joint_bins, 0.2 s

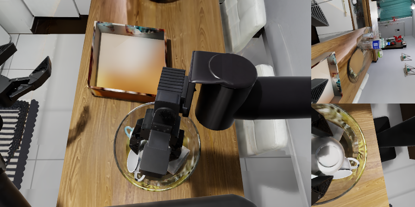R joints -82 -35 88 -127 -6 13 84, 239 8 125, -27 13 -95, 24 97 6, 76. L joints -1 7 29 -143 -7 57 -56, 488 313 239, 91 -34 -23, -37 -93 -7, 95. Camera 146 8 714, 37 -1 -93, -1 -100 1

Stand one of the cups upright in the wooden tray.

121 128 120 128 123 124 133 87 139 143 128 138 152 103 138 236
